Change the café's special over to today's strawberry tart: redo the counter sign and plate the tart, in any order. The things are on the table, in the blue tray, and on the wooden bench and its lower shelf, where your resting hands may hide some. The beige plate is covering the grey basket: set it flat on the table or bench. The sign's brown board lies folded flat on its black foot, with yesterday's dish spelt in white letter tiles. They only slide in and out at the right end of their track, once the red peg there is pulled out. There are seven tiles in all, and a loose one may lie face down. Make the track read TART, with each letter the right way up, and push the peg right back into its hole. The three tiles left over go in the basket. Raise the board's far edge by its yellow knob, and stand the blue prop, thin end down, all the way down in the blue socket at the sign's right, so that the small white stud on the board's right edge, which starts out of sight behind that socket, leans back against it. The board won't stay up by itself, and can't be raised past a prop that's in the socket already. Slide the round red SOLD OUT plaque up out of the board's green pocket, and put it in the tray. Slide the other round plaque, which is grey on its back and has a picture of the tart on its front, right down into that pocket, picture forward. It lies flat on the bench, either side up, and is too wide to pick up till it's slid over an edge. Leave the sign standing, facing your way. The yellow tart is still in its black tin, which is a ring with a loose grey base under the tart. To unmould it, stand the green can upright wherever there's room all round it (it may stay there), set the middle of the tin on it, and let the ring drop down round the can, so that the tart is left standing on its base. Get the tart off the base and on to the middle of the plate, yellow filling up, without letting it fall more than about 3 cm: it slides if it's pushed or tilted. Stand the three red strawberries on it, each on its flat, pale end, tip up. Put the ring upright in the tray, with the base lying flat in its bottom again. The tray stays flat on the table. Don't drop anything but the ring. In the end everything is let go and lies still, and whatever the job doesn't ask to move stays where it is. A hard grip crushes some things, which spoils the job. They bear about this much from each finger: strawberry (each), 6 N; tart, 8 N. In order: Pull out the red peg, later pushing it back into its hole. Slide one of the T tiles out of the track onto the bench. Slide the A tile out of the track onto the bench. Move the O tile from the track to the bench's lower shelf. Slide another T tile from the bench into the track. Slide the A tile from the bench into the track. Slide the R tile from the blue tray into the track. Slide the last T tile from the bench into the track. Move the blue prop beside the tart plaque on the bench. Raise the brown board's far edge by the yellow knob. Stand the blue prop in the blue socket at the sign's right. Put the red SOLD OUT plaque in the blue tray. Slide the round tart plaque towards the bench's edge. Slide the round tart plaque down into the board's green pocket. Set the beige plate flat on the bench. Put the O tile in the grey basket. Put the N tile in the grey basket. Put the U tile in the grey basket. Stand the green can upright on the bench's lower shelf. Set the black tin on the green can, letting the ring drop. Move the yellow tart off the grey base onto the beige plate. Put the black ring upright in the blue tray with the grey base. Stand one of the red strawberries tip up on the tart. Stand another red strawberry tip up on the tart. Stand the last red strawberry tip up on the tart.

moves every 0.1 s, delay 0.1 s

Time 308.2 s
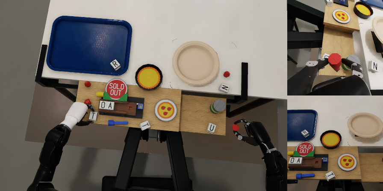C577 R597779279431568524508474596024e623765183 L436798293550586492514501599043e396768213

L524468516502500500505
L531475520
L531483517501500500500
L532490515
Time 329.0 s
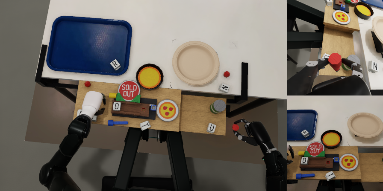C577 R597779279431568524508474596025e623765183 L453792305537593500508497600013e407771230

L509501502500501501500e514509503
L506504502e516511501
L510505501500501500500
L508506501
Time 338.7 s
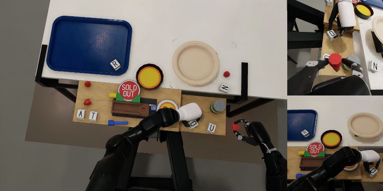C577 R597779279431568524508474596025e623765183 L559810285524586456587500549036e473767257

L506516502502505502490
L502514504501504502490
L503512501500503501490
L503510501
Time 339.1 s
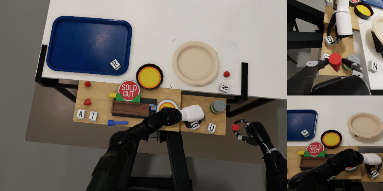C577 R597779279431568524508474596025e623765183 L560816285521587455590501544036e476763260

L502505501e502489508
L501504500e500488510
L498505505503501501490
L496507507
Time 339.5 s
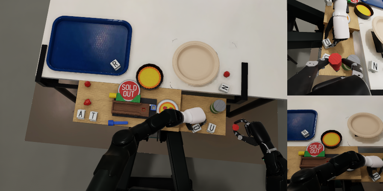C577 R597779279431568524508474596025e623765183 L562819283521586454591500541036e478761261

L497507504
L498507502
L499504501e503494504
L499502501e502493505
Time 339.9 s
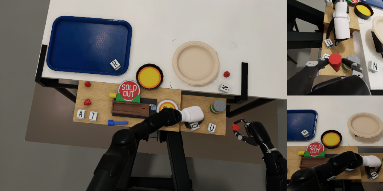C577 R597779279431568524508474596025e623765183 L561821285522586455591500542036e479761262

L497502503501501503517
L498501503501500502517
L498501504501499501511
L499500502
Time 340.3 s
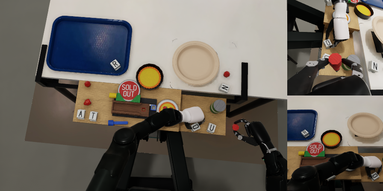C577 R597779279431568524508474596025e623765183 L561822284520587455591500542041e479759263

hold
hold
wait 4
L498488503
L497476506500499501500
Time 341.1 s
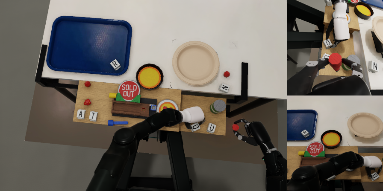C577 R597779279431568524508474596025e623765183 L561821284520587455591500542042e478759263

L487463507500499500516
L480455507501499499516
L469464506501499498510e455485519
L464474505e454486516
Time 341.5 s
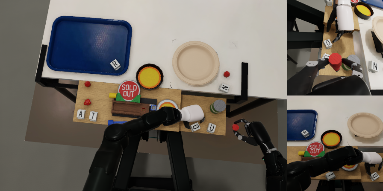C577 R597779279431568524508474596025e623765183 L556806285521586454591500542055e467756268

L460483504
L462484503
L461486501500500499500
L461488501
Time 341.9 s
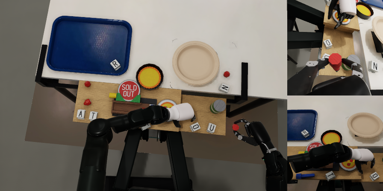C577 R597779279431568524508474596025e623765183 L544800285521587456591499541055e453752271

L459491500
L459492500
L459492500499499499500
L458493500
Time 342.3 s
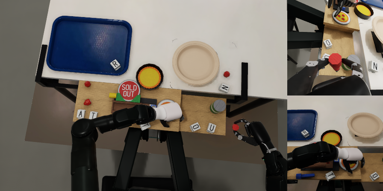C577 R597779279431568524508474596025e623765183 L530796285522587457591498542055e439750271

L458494499500500499500e459486493
L459494499e461484493
L459497499
L463499500500499499500
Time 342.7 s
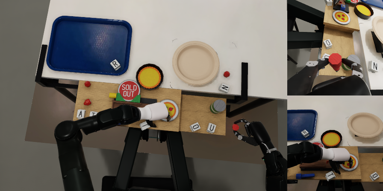C577 R597779279431568524508474596025e623765183 L515794285523587457591497542055e425746268

L469501498
L474501498
L481499499e484489496
L486501500e488489498
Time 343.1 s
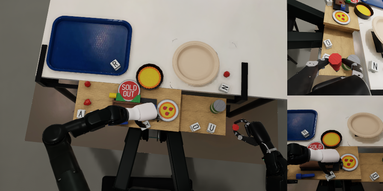C577 R597779279431568524508474596025e623765183 L504794284524587457591496542055e415744265

L488504499
L491502501
L492503501
L492504500500500499500
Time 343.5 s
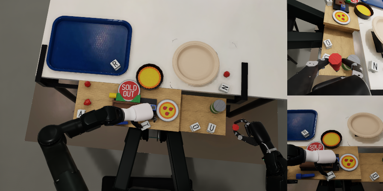C577 R597779279431568524508474596025e623765183 L501795284524587457591496542055e412741264

L491504500e494490501
L490505500e494488502
L492503501
L498498503
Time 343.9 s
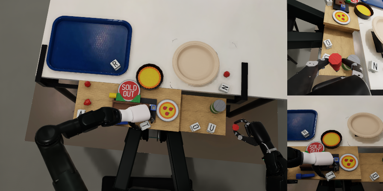C577 R597779279431568524508474596025e623765183 L498797283524587456591496542055e411740264

L500498501
L500498500
L500498501
L500498501
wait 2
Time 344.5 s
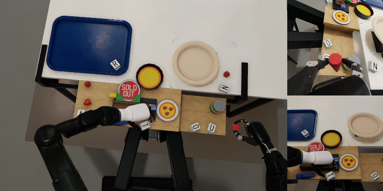C577 R597779279431568524508474596025e623765183 L497797284524587457591496542055e410739264

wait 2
L501506499
L501512498
L501514497501501500500
L501514496
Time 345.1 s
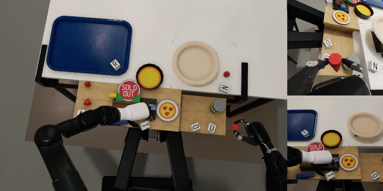C577 R597779279431568524508474596025e623765183 L497798285525587458590495543055e410739264

L502512496e504498503
L501511497e504496505
L500510498
L502506501
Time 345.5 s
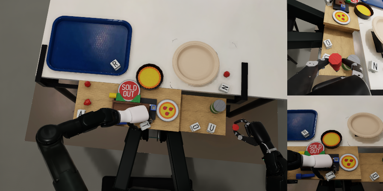C577 R597779279431568524508474596025e623765183 L496803283524587456591495541055e411740264

L503504501
L504502502e505493506
L503501501500500500464e505493506
L503499501500500500464
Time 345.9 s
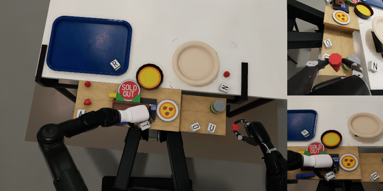C577 R597779279431568524508474596025e623765183 L497804283525587457591495542048e412739265

L502499501500500500485
L502501500500500500492
L502501500500500500492
L502500500500500500492
hold
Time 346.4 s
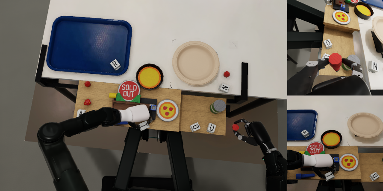C577 R597779279431568524508474596025e623765183 L497804284524587456591495542036e413738266

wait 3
L500492500500498500490
L499483500500497500490
L500480502501491500490
L499483509502484500490
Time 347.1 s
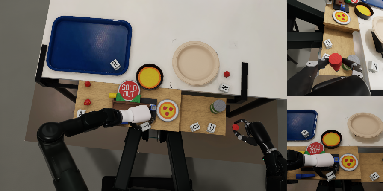C577 R597779279431568524508474596025e623765183 L499799284528586458588495548036e412737266

L499487509500482500490
L499491509499482500490
L498494510499482500490
L499495510500482499490
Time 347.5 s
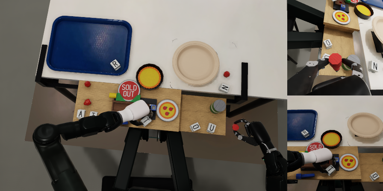C577 R597779279431568524508474596025e623765183 L500795289537587467575494566036e410737264

L500496510500481500490
L501497509499481500490
L503498508499482499490e520593452
L503504505496479495490
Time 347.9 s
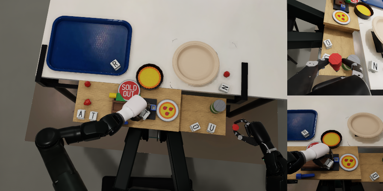C577 R597779279431568524508474596025e623765183 L498791296541589481556492582036e412747260

L502510504494477495490
L506509501495480495490e551564459
L508506498497489496490e538539473
L508505498498491496490
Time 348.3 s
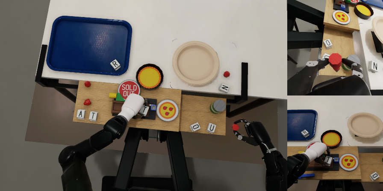C577 R597779279431568524508474596025e623765183 L498793300547588490532493594036e425774245

L502506502499490499490
L500506504498489500490e529519484
L502505501498491499490e528517484
L504507499499492498490
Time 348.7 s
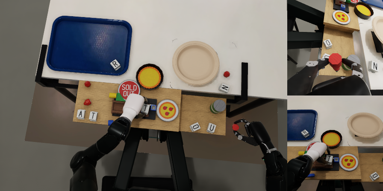C577 R597779279431568524508474596025e623765183 L499793302549587497519493598036e435781240

L502509500499492499490
L500508500499494500490e522512484
L500505499499497500490e516509488
L501504497
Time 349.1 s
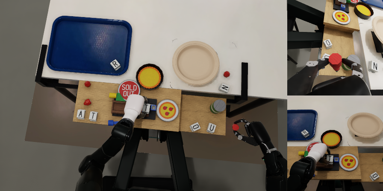C577 R597779279431568524508474596025e623765183 L500795303549587501511492599036e442784236

L498503498
L497502500
L497502500
L498501500
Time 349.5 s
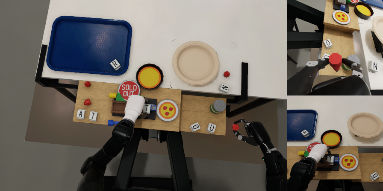C577 R597779279431568524508474596025e623765183 L500796302550587501510493599036e444785234

hold
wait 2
L498502500501498500490
L497504500501497500490
L499508498e515508484
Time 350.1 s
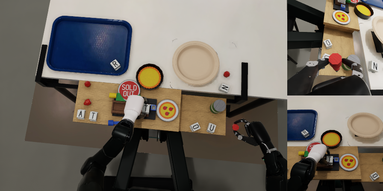C577 R597779279431568524508474596025e623765183 L499797302549587502508493599036e445786233

L501509498e519509483
L503506497
L502503499
L496499502501499500490
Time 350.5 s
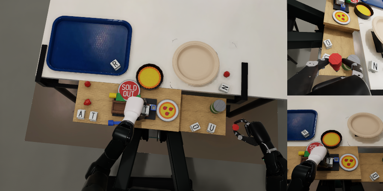C577 R597779279431568524508474596025e623765183 L499799301549587502508494600036e449788229

L492498502
L489499502e506503492
L488499502e510504491
L488499501
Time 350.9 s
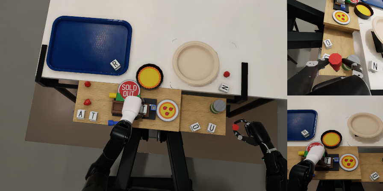C577 R597779279431568524508474596025e623765183 L496799302548588503508492599036e449789228

L487498501
L491498502
L489498503e501501497
L487498503e501501497
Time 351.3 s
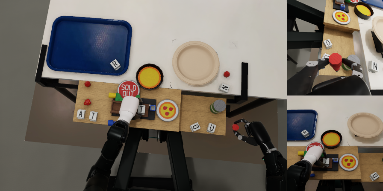C577 R597779279431568524508474596025e623765183 L494799302549587502508493599036e450789226

L488498503
L492498503
L492498503
L489498503
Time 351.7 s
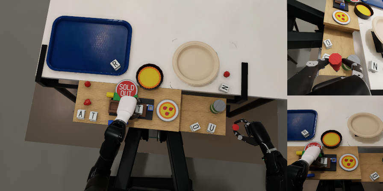C577 R597779279431568524508474596025e623765183 L491799302550587502508493599036e450790225

L487498503
L488498503
L493498502
L497498502
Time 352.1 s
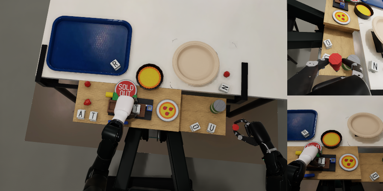C577 R597779279431568524508474596025e623765183 L488799303549587502507494600036e448789225

L497498502
L498498501
L498498501
hold
hold
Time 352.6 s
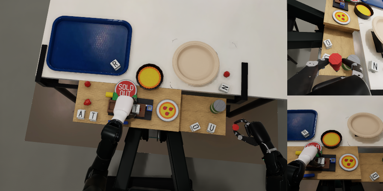C577 R597779279431568524508474596025e623765183 L487799303549587502507494600036e447789225

hold
hold
hold
L500500500500499499515
L500500500500499499515
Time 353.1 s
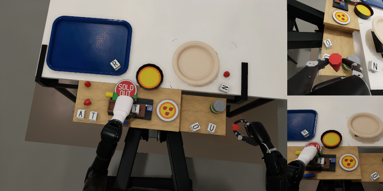C577 R597779279431568524508474596025e623765183 L487799303549587502507493600036e447789225

L501500500500500500510
L502501500
L502502499
hold
L505496499500501503500
L509491499500502506500
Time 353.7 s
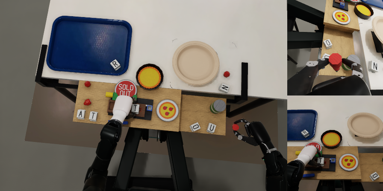C577 R597779279431568524508474596025e623765183 L487799303548587503506493600040e447789225

L512491500500503508470
L514493501500502507470
L514497500500502507486
L513498500500502507500
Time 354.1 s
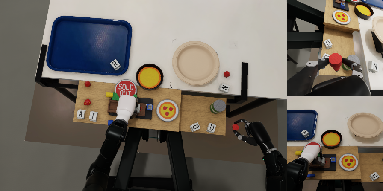C577 R597779279431568524508474596025e623765183 L489797303539592502509494599012e450788229

L513499499499502507500
L513499500499502507500
L512499500500502506500
L511499500500502506500
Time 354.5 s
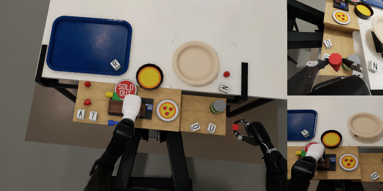C577 R597779279431568524508474596025e623765183 L493797302529596501511495599012e454787232

L507500499499501504500e513499502
L505499500e510500500
L502505499
L500511500
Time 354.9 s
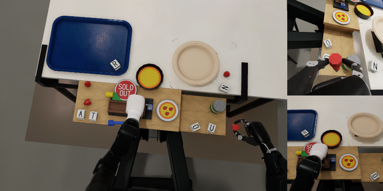C577 R597779279431568524508474596025e623765183 L495797302525597500513497599012e457787233

L496512500
L493512499
L489506500
L487503501500500500500
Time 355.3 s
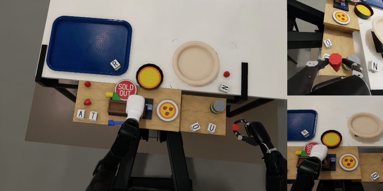C577 R597779279431568524508474596025e623765183 L495800302526597500513497599012e456787231

L488501502
L489501501
L490501500
L489501501
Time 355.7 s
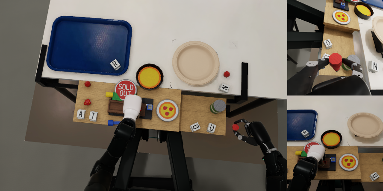C577 R597779279431568524508474596025e623765183 L491800303526597500513497599012e454787231

L492501501
L493501501
L492501500
L490501501
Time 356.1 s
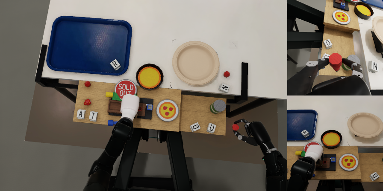C577 R597779279431568524508474596025e623765183 L489800303526597500513497599012e452787231

L492501501
L495501500
L497500500
L498501500
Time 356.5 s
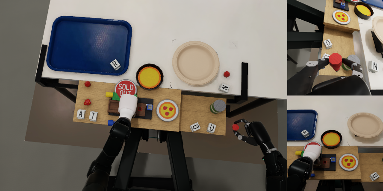C577 R597779279431568524508474596025e623765183 L487800303526597500513497599012e449787232

L499501500
L499501500
L499500500
L500490499
L502480499
L490476499500500498540
L477476500501500495540e444482519
L460483503503499501531e454487507
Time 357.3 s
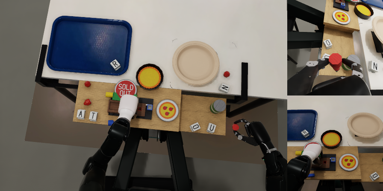C577 R597779279431568524508474596025e623765183 L485793302530595499514497599044e442784235

L462489501502498499514
L465496496500500497508
L461498496500499498500
L457499497500498498500
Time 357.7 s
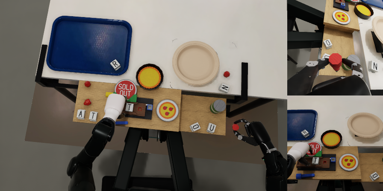C577 R597779279431568524508474596025e623765183 L473790301534594500513496599055e429781234

L458500496500499498500
L457501496499498498500
L457502496499498498500
L456503496500498498500
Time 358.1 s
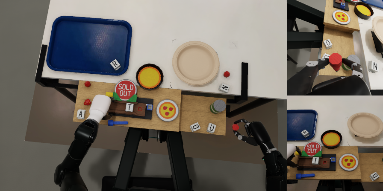C577 R597779279431568524508474596025e623765183 L460789300538592500513495599055e416778228

L457504496499498498500e463483478
L457506495499498498500e463481478
L454506494499498500500
L457507493498499499500
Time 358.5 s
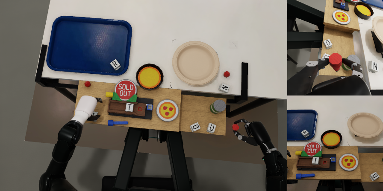C577 R597779279431568524508474596025e623765183 L443790299543590500512493599055e403773219

L461508494499499498500
L465508496
L470508495499498499500
L476506496
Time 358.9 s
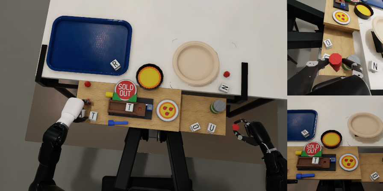C577 R597779279431568524508474596025e623765183 L431792298546589500512493599056e396768213

L481505497499499498500e486487492
L486505498e487487494
L487507497
L491508497498500500500
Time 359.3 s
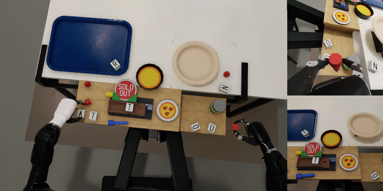C577 R597779279431568524508474596025e623765183 L425793297548588501511493599056e393765210

L493507498499500498500
L493506499
L493506498e490489496
L494505499e489486497
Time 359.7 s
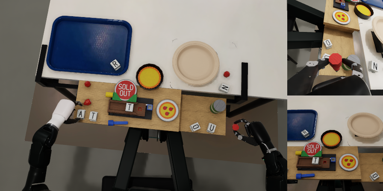C577 R597779279431568524508474596025e623765183 L423795297549587501511493599056e392764209

L494505498
L497503498
hold
hold
